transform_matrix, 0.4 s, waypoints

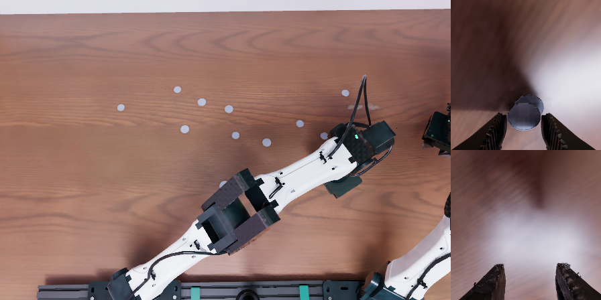R 332 -430 56, -2 1 -100, -47 -88 0, 37. L 265 -189 23, 3 -6 -100, -85 -53 1, 21. Camera 30 25 906, 33 4 -94, 0 -100 -4
right matrix: 0.883 -0.469 -0.018 0.332 -0.469 -0.883 0.008 -0.430 -0.020 0.001 -1.000 0.056; gripper: 0.037
left matrix: 0.525 -0.850 0.026 0.265 -0.848 -0.526 -0.062 -0.189 0.067 0.010 -0.998 0.023; gripper: 0.021

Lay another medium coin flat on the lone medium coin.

right matrix: 0.883 -0.469 -0.019 0.332 -0.469 -0.883 0.009 -0.430 -0.021 0.001 -1.000 0.056; gripper: 0.038
left matrix: 0.502 -0.864 0.033 0.261 -0.861 -0.503 -0.072 -0.196 0.079 0.007 -0.997 0.020; gripper: 0.031
